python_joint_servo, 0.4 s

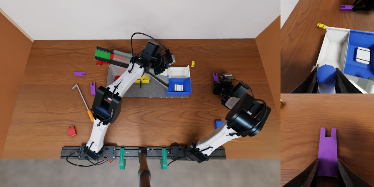R joints -39 123 55 25 -32 -26, 422 -476 18, 82 2 -57, 2 -100 0, 27. L joints -31 133 113 -27 30 37, 469 -137 153, 25 -74 -63, -97 -22 -14, 25. Camera 49 9 891, 32 1 -95, 0 -100 -1
right.servo_j([-0.676, 2.138, 0.960, 0.432, -0.556, -0.447])
right.gripper.move(0.027)
left.servo_j([-0.548, 2.313, 1.973, -0.467, 0.524, 0.652])
left.gripper.move(0.025)

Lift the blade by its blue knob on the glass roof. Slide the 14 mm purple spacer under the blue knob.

right.servo_j([-0.645, 1.954, 0.891, 0.327, -0.547, -0.393])
right.gripper.move(0.000)
left.servo_j([-0.554, 2.319, 2.023, -0.511, 0.526, 0.655])
left.gripper.move(0.000)
